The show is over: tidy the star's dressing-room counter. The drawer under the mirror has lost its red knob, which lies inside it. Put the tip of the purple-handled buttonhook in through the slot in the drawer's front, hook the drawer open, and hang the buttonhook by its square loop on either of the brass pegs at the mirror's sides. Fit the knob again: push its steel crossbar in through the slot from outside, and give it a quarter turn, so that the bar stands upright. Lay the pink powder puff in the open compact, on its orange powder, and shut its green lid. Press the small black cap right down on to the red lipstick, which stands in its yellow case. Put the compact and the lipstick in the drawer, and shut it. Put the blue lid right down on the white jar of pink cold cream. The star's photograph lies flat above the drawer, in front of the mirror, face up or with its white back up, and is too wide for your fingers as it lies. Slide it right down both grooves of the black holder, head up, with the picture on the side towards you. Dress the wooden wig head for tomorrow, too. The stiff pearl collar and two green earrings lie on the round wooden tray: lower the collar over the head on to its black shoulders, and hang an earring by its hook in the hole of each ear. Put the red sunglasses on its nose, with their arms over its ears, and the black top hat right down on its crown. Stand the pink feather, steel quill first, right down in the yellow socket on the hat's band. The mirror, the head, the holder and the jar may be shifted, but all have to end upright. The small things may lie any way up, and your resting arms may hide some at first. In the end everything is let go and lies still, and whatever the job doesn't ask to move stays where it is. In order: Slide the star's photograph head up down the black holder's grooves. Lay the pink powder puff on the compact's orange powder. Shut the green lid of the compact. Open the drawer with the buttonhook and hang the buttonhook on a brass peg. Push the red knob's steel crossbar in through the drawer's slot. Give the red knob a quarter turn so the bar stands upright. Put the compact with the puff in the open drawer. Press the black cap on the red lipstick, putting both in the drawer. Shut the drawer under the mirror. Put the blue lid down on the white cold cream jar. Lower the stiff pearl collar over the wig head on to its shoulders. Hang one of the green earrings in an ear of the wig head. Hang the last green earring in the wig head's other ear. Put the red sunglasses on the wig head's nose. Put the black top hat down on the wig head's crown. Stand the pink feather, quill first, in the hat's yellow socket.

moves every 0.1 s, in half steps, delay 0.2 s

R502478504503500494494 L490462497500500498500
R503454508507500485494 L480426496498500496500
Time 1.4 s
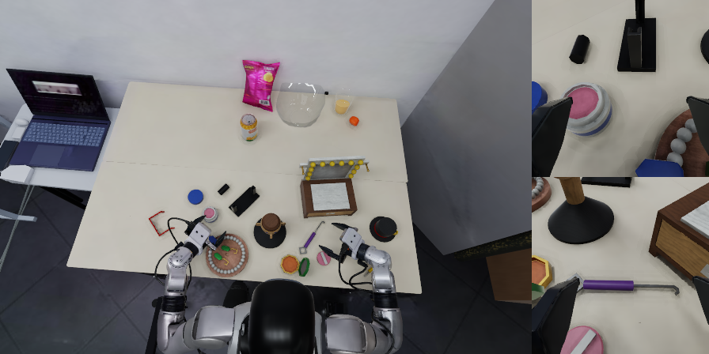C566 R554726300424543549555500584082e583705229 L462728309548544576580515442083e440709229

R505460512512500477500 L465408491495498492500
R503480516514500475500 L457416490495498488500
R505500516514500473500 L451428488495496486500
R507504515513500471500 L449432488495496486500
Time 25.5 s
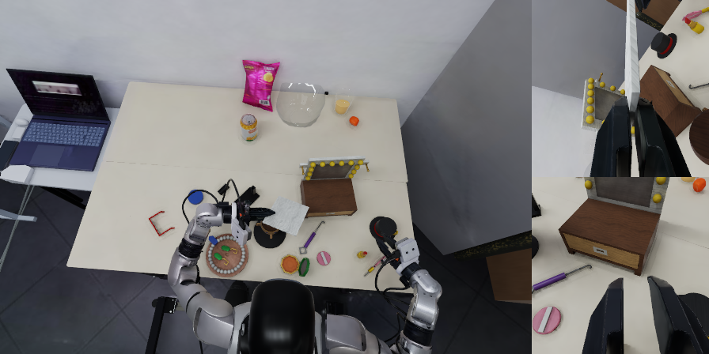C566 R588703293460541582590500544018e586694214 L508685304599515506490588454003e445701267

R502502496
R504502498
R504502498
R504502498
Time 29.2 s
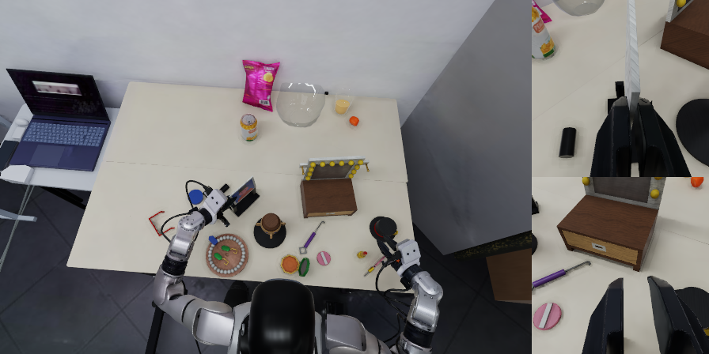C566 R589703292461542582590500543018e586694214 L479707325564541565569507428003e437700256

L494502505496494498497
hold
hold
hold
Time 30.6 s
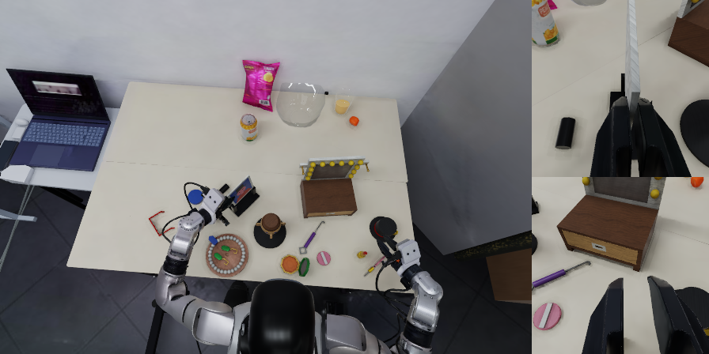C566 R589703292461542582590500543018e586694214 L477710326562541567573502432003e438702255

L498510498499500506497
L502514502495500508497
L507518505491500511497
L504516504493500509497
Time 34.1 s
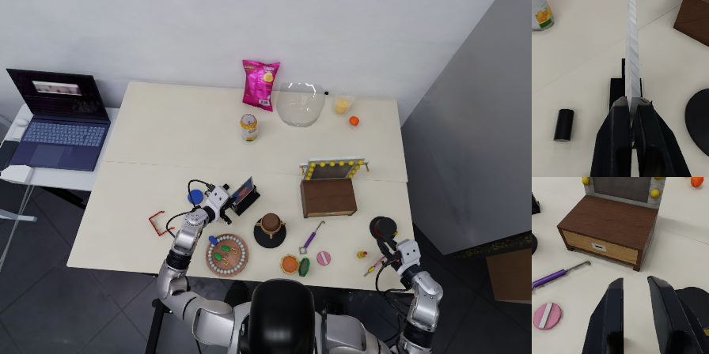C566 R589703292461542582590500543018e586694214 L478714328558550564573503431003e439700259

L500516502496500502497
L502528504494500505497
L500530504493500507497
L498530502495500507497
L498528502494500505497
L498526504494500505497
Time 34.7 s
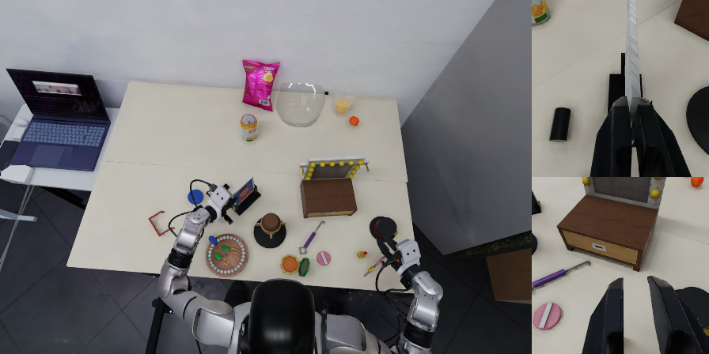C566 R589703292461542582590500543018e586694214 L479717328558553563572503431003e439701260

L498526502494500505497
L498522502
L498524500
L498522500
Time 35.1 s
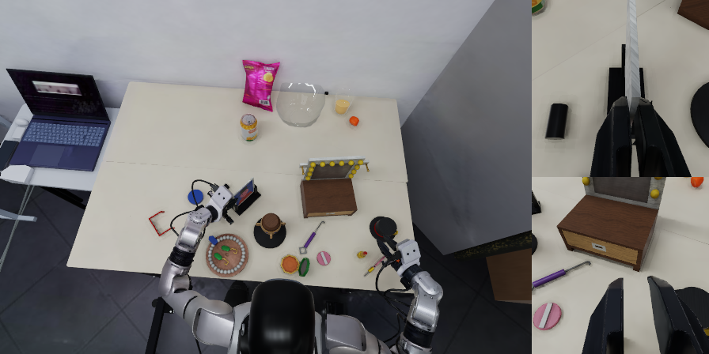C566 R589703292461542582590500543018e586694214 L479720329557555561572503431003e440701260

L496516498
L496512498
L496510498498500502514
L496510498498500502514
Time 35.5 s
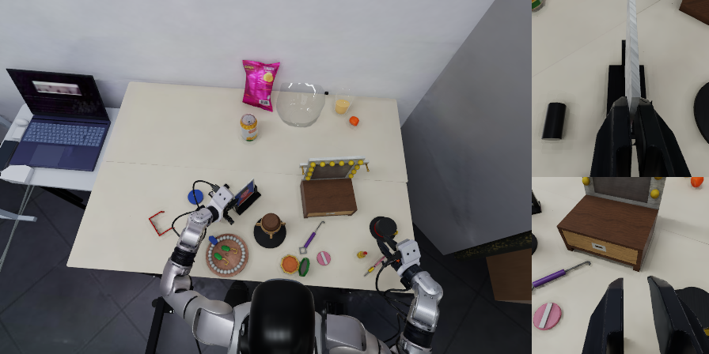C566 R589703292461542582590500543018e586694214 L480722329557555561572503431003e440702260

L496510498498498502511
L496508498
L498504498
hold
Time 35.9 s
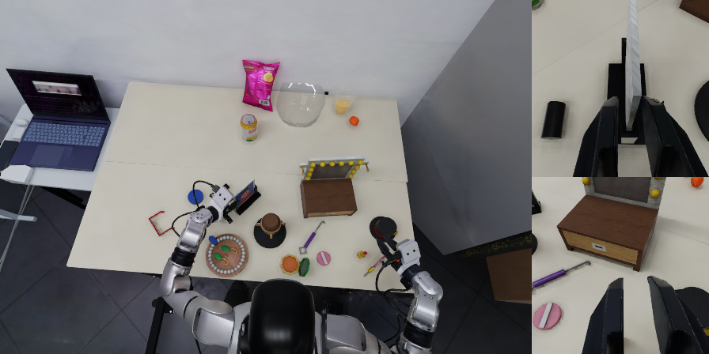C566 R589703292461542582590500543018e586694214 L479723329557555561572503431016e440702260

hold
hold
hold
hold
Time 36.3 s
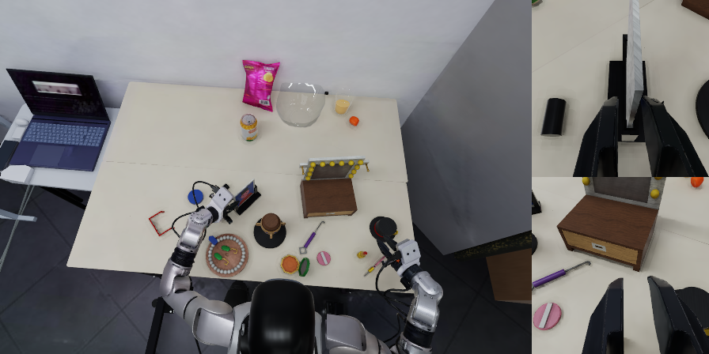C566 R589703292461542582590500543018e586694214 L479723329556556561572503431016e440702260

hold
R492486497503488490540 L487482487
R486474495506476479540 L474464474
R479470494507466471534 L461448463
R479474494509464469515 L460440459504500496500
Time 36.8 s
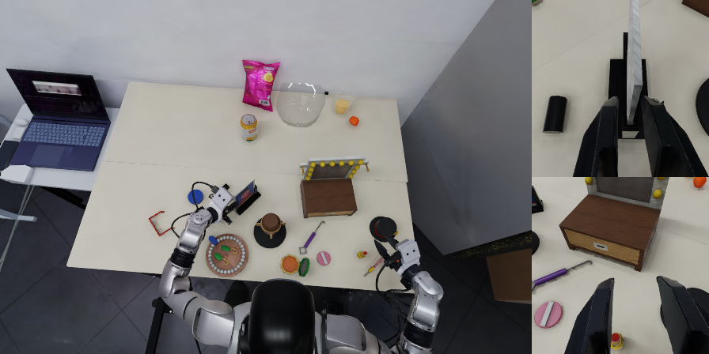C566 R588702292459543581589497546040e586693214 L478722328555557561573504431016e439701258

R485484493507470471505 L450446458505496493500
R488488495508474475500 L442450459509494491500
R490492497506476479500 L439452463511492491500
R488494497506476479500 L439448467513490491500
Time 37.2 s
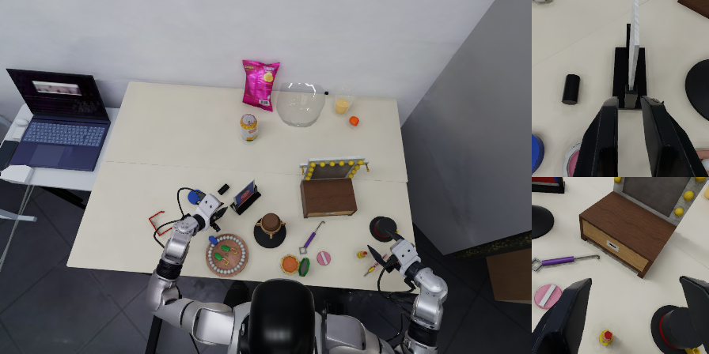C566 R584698291451547573576481563064e588690215 L469716320554556562574503433016e434698251

R488496495506476479500 L439446467515490491500
R488498495504476480500 L437448465515490491500
R488498495504476480500 L435450466515492493500
R486498497504476480500 L435452464513490493500
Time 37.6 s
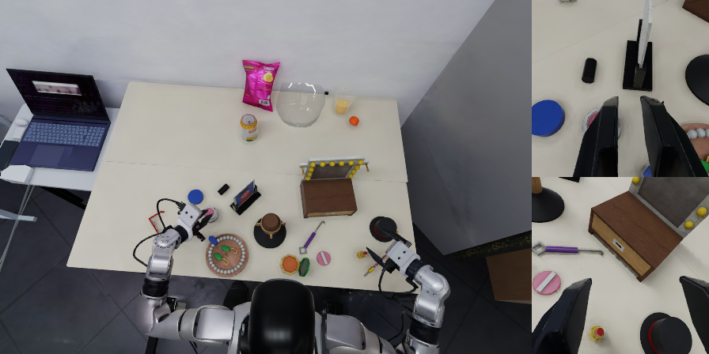C566 R582697290447551568563470572064e588689216 L458710313552551568578502438016e431696240

R488500495506476479500 L433454464513490493500
R486500495506472477500 L452468478508492495500
R483502493508468473500 L475480492506496497500
R481504494507464471500e509474509 L490494499
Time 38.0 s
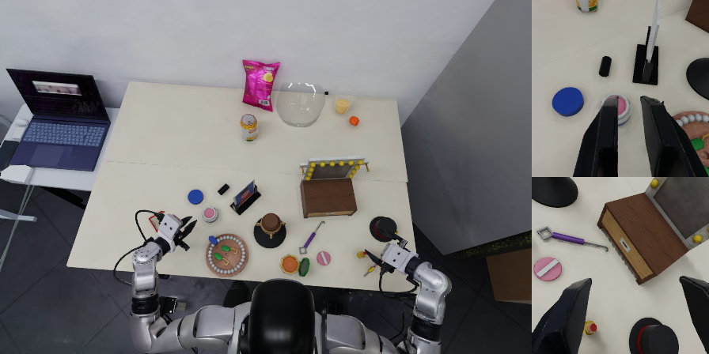C566 R579696289444555561548461579064e589687217 L448704306551544574582502442016e431695231

R481508494507464469500e509470507 L494498499
R479508494507464471500 L494500499
R477506494510464473500 L494502499
R481510494507464471500 L494502499
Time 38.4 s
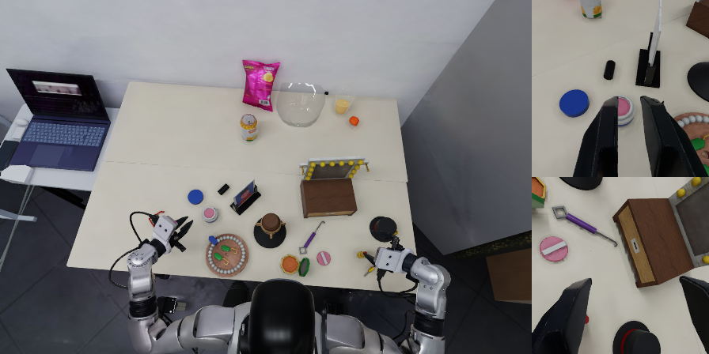C566 R575697288443564552522451585064e590684219 L446702305551542575582503443016e431695230

R481512492507464469500
R483516491507464471500e505470512
R483518491507464471500e505464510
R481516494507464471500
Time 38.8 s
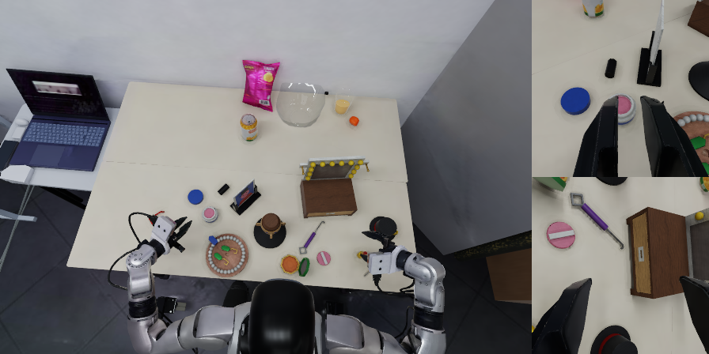C566 R571698287444571543495446584064e591682221 L445702305551542575582502443016e431695230

R482516496510464473500
R482520496507464471500
R481522494507464471500
R479526494507464471500
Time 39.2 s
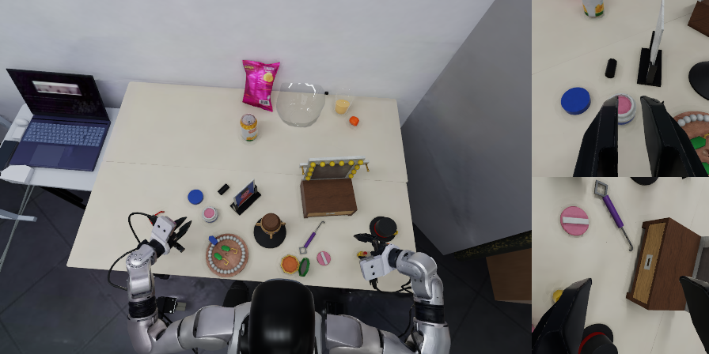C566 R568701285450579534467446577064e592677223 L445702305551542575582502443016e431695230

R479526494507464471500
R481530492507464471500
R481530492506464471500
R481534492506464471500e499476516
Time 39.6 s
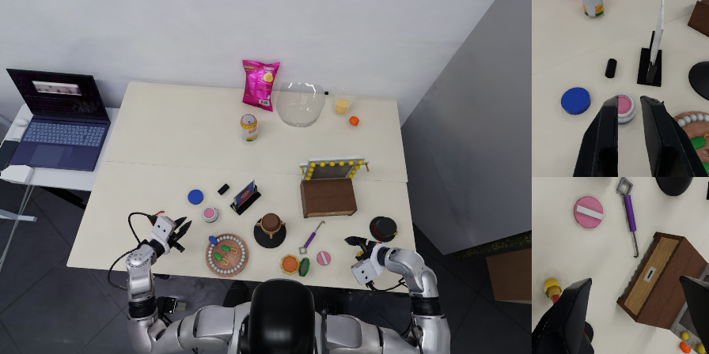C566 R564706284458586528442450565064e593674227 L445702305551542575582502443016e431695230

R481534494505464469500
R483538491506466471500
R481538494507466471500
R483542491506466471500
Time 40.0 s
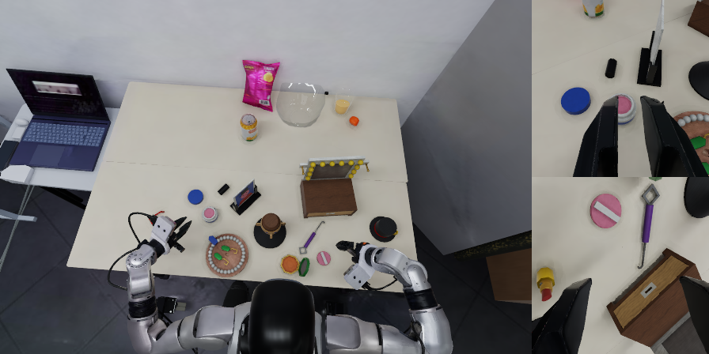C566 R561711283468592524421461548064e592670230 L445702305551542575582502443016e431695230

R483544491506466471500
R487550489504468472500
R486558483502468472500
R488564479497470470500
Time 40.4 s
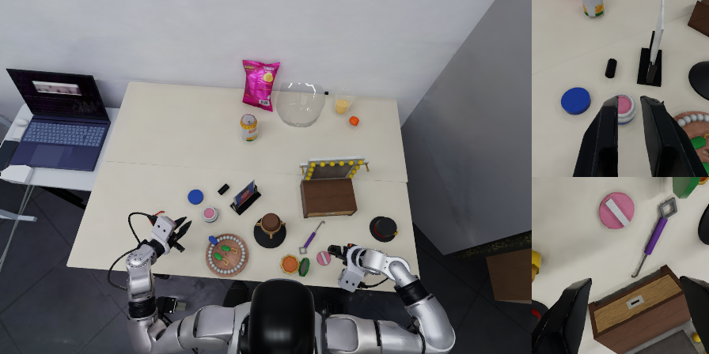C566 R557716283480595525407474525064e592666234 L445702305551542575582503443016e431695230

R492556483499472470500
R497540490502478476500
R499534492500484482500
R500528496501486486500
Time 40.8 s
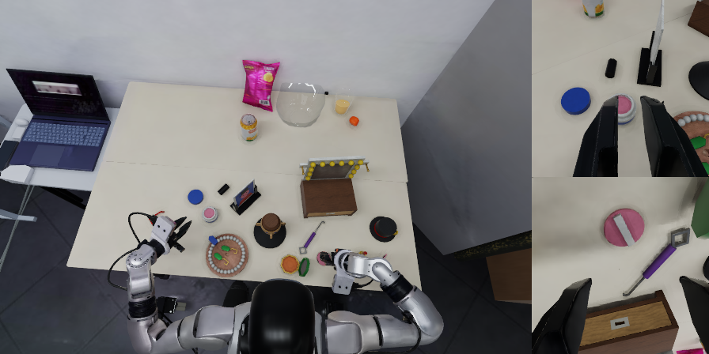C566 R553725280490597524401488507064e592676239 L445702305551542575582503443016e431695230

R496524496501488488500
R498520496501490490500
R496518496501490492500
R498518498501490492500
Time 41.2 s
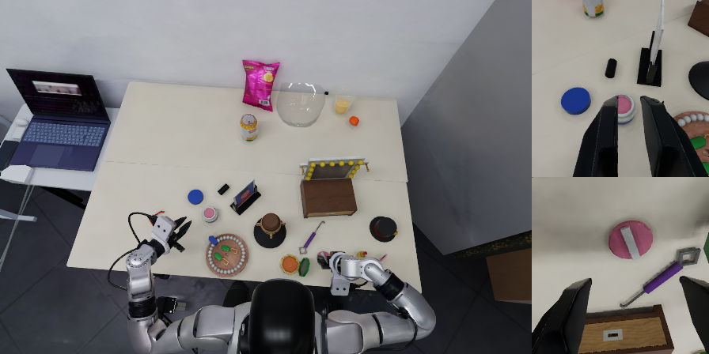C566 R553730279496597524400496499064e592681241 L445702305551542575582503443016e431695230

R496518498501490492500
R498514498501492492500
R498508498500496496500
hold
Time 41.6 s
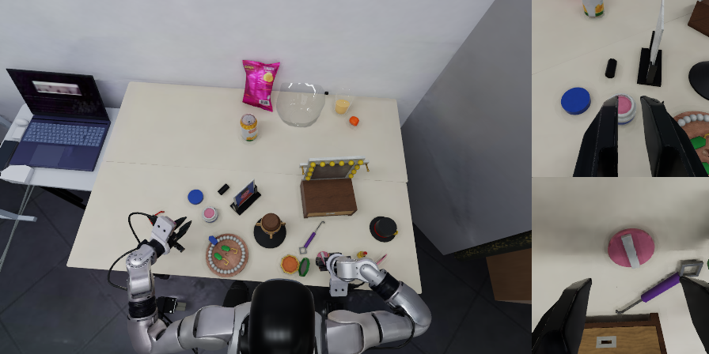C566 R552733279498597525400500494064e591684242 L445702305551542575582503443016e431695230

hold
hold
R497524506
R497546512500496500500
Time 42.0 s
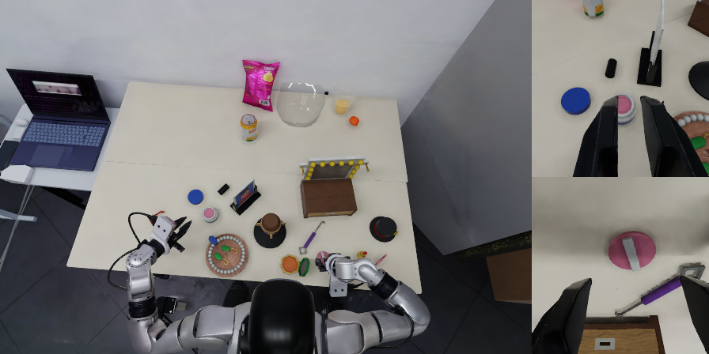C566 R552733279499597525400501493064e591685242 L445702305551542575582503443016e431695230

R501554516
R507550513
R505538510
R503530506
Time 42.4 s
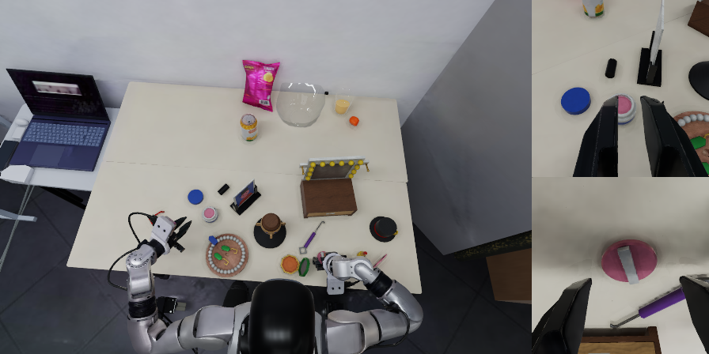C566 R551740281498597526400501491064e589690243 L445702305551542575582503443016e431695230

R502518504
R502510500
R502504500
hold
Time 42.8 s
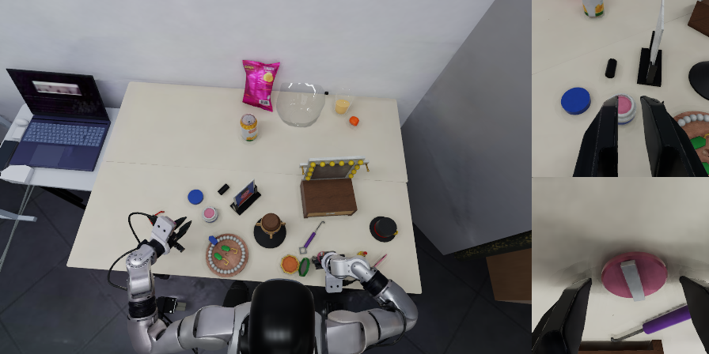C566 R552744282499597526400502491064e588693244 L445702305551542575582503443016e431695230

R500502500500500500460
R500500500500500500460
R500500500500500500460
R500500498500500500460
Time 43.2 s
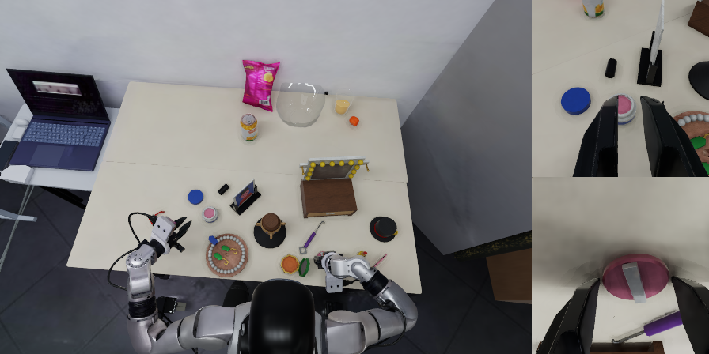C566 R552745282499597526400502491049e588693244 L445702305551542575582503443016e431695230

R500500500500500500460
R500500500500500500460
R500486498
R500470500
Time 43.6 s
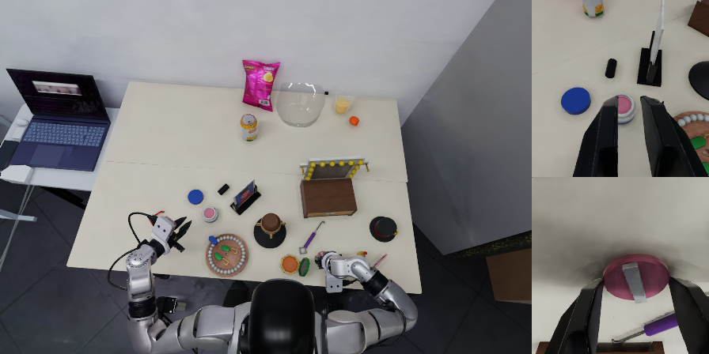C566 R552745282499597526400502491046e588692244 L445702305551542575582503443016e431695230

R498448498
R496432502
R494450501
R492474499
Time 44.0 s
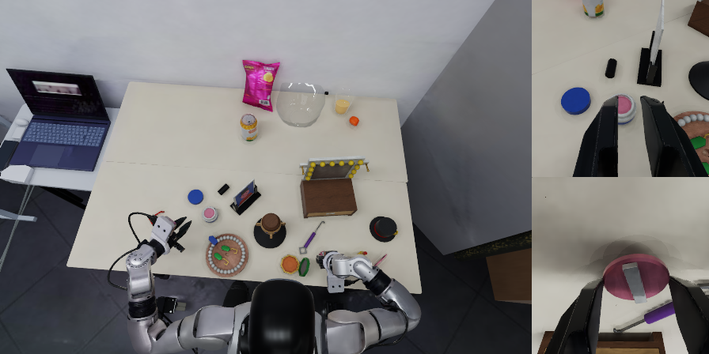C566 R553740282500597525400503491046e589690244 L445702305551542575582503443016e431695230

R494494499
R498496502
R498496502
R498496502
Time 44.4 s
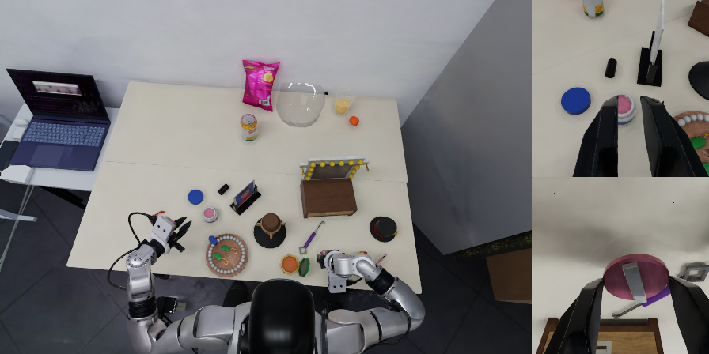C566 R552735282499597525400502491046e590687245 L445702305551542575582503443016e431695230

hold
hold
hold
hold
R486498527500488500490
